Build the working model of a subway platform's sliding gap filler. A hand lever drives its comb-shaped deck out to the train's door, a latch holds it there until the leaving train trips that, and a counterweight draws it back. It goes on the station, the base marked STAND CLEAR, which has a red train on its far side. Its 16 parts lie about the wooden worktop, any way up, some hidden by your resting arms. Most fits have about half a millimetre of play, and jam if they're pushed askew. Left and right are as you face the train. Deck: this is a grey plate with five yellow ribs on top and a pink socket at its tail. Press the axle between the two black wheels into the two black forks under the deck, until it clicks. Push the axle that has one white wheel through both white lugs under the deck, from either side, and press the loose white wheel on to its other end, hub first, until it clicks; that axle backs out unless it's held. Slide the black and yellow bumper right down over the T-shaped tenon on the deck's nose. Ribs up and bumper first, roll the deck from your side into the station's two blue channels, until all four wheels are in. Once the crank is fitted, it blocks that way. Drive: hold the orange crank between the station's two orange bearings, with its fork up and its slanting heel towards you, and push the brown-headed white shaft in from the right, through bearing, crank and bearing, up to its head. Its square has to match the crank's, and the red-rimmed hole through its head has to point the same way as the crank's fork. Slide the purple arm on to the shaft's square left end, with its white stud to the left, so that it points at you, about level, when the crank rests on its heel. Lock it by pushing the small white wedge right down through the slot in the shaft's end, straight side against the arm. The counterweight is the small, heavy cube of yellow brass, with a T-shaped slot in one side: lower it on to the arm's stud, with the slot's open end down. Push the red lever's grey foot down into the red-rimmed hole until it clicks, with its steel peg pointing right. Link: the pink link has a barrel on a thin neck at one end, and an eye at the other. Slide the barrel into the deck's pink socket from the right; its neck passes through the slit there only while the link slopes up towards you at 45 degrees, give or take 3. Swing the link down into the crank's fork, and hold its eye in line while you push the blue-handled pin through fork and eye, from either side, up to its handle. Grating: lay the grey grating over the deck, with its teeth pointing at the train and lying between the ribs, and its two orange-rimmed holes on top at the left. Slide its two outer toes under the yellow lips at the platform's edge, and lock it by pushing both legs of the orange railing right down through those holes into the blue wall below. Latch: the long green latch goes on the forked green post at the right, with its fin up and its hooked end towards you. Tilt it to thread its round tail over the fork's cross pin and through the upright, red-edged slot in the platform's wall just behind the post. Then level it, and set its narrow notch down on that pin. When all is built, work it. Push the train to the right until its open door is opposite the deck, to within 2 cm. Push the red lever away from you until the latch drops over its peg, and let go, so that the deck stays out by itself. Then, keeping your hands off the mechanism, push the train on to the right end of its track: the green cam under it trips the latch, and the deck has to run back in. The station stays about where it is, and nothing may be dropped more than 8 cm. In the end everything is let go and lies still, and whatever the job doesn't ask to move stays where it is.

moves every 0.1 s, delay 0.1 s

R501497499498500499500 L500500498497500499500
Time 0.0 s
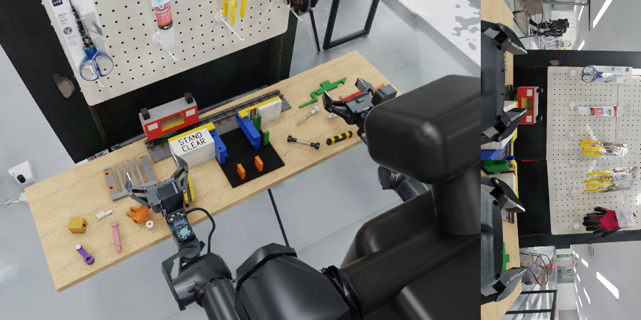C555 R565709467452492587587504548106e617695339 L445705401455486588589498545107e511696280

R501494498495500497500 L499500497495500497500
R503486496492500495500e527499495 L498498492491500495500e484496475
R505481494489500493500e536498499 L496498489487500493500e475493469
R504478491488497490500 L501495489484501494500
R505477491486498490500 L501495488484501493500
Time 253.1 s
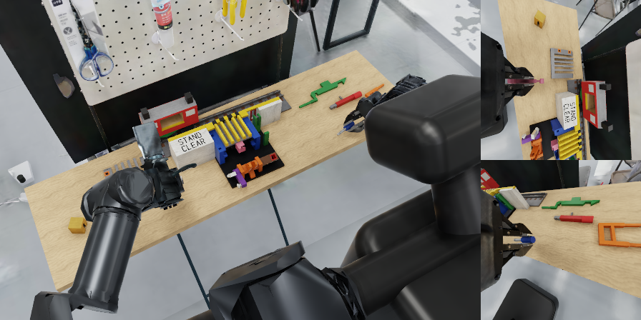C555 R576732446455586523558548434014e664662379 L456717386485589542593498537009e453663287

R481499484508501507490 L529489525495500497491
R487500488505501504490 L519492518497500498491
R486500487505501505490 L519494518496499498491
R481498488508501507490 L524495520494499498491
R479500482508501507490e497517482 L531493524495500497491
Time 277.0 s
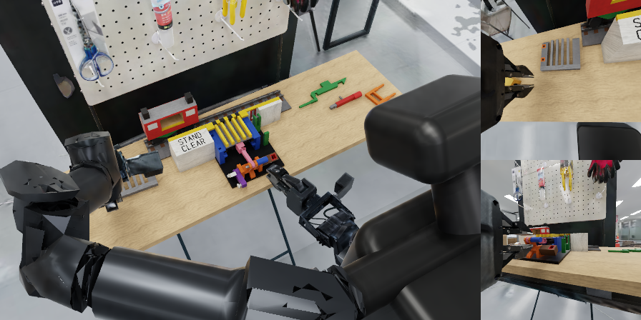C555 R519727405434506575503600495021e629693348 L421728381484598512535516408016e443621309

R498498500 L478503490495508503500
L478503490495508503500
L477503490494512504500
L477504489495509504500
L483504491495508502500
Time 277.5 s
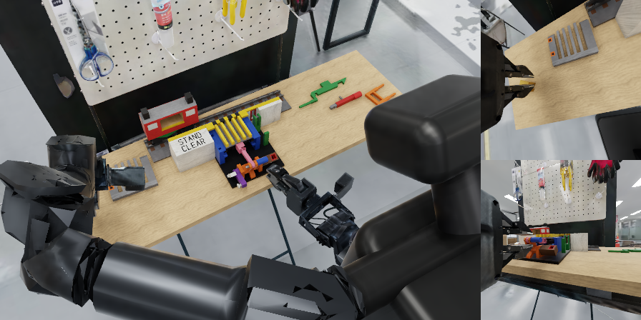C555 R519726405434506575503600495021e629693349 L408729377479598506515509402016e443622310

L485505491495507502500
L486504491496506502500e500507500
L490505492497505501500e500507499
L492504494498503501500
L494503496498503501500
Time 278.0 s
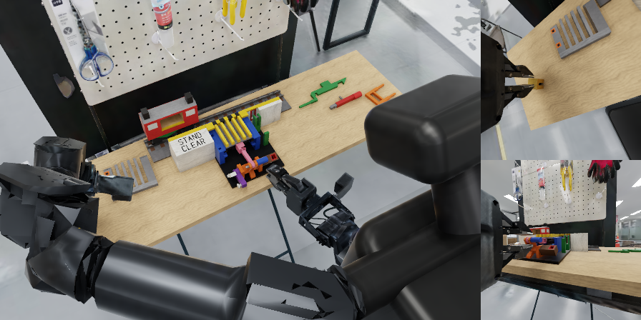C555 R519726405434506575503600495021e629693349 L401730374476597503503504400016e444624311

L495504496498503501500
L494504495498503501500
L494504494498503500500
L495503495498503500500
L497503496
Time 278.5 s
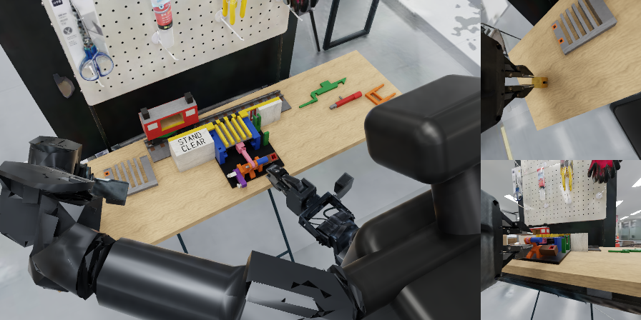C555 R519726405434506575503600495021e629693349 L398730373475597502498501400016e444625312

L500504497
L501504497
L501503497
L501503498
L501503498
L501503497
L501503497
L501503497
L501503497
L501503497
L501503497
L501502498
hold
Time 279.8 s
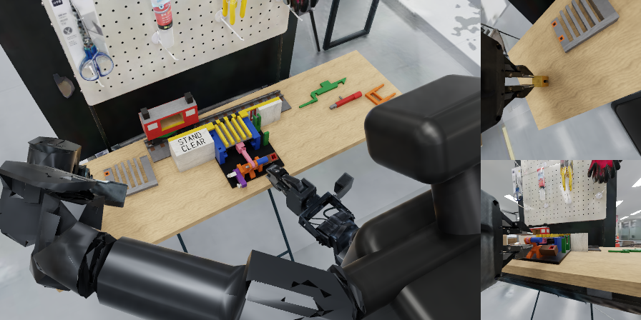C555 R519726405434506575503600495021e629693349 L398730372475597501497500400016e444625313

hold
hold
L497507499500500500528
L494513500500499500528
L494516500500499500518
L496514502
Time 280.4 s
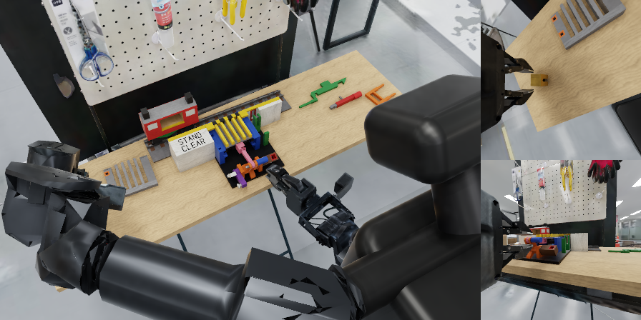C555 R519726405434506575503600495021e629693349 L396734372475597501498500400041e445628314

L497511501
L498508502
L498506502
L499506502
L499507502
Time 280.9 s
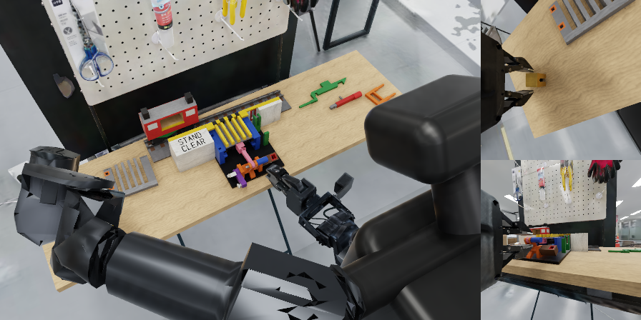C555 R519726405434506575503600495021e629693349 L394739372475597501498500400043e447633317

L499507502
L499505502
L500502502
L501500502
L501500502
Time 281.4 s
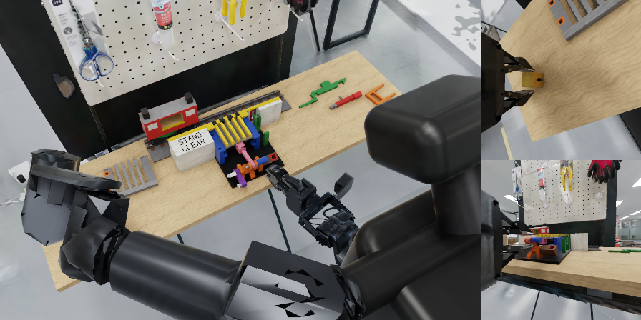C555 R519726405434506575503600495021e629693349 L394741371475597500498500400043e449636319

L500499503
L499499502
L500499502
L501499502
L501499502
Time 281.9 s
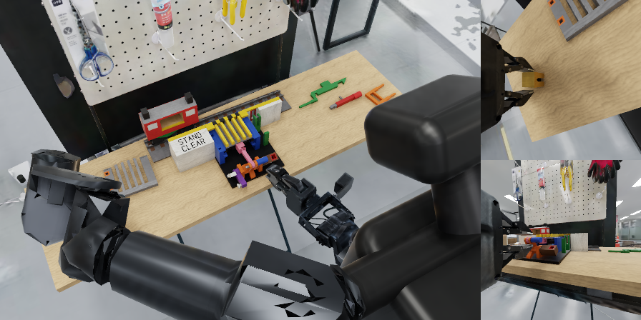C555 R519726405434506575503600495021e629693349 L394741371475597500498500400043e449636319

L500499502
L499498503
L499498503
L500499503
L500499503
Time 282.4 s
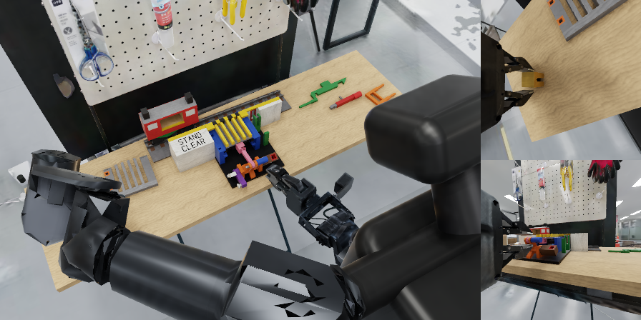C555 R519726405434506575503600495021e629693349 L394741371475597500498500400043e449636319

L500499502
L501499502
L501499502
L499498502
L498498502
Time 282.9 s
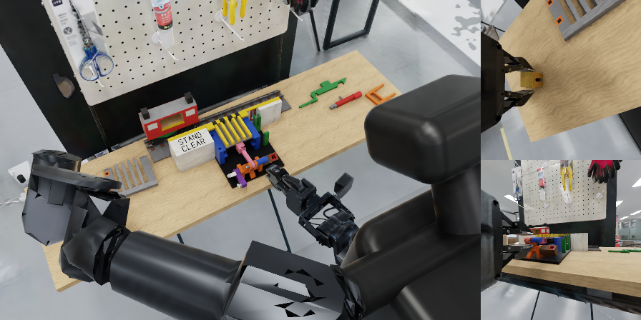C555 R519726405434506575503600495021e629693349 L394742371475597500497500400043e449636319

L499498502
L500498503
L500498503
L499498502
L499498502
L499498503
L499498503
L500498503
L501499502
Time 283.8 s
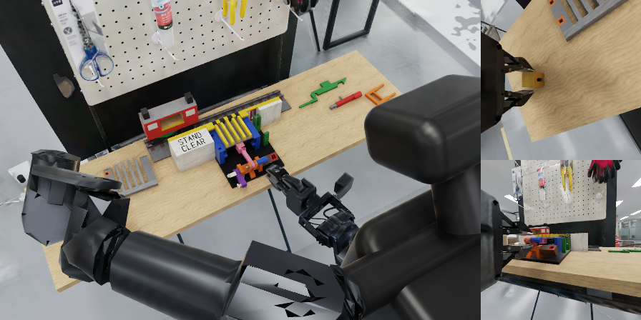C555 R519726405434506575503600495021e629693349 L394741371475597500498500400043e449636319

L500499502500500500460
L499498502501500501460
L500499502501500501469
L500499502500500500470
L500499502500500500470
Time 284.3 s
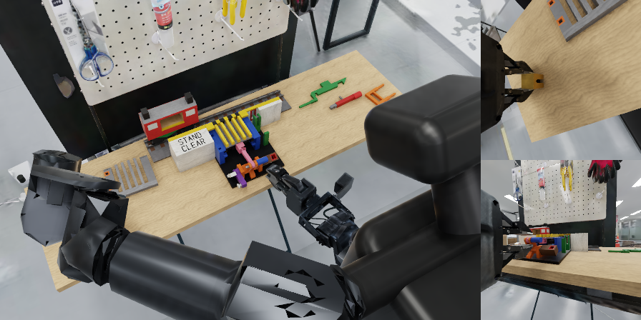C555 R519726405434506575503600495021e629693349 L394741372474597501498500400030e448636319

L500499502
L500499502
L500499502
L500499502
L500499502
L500499502
L500499502
L500499502
L500499502
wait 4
R504503495500498499500 L500494500
R509507490501496498500 L500490500
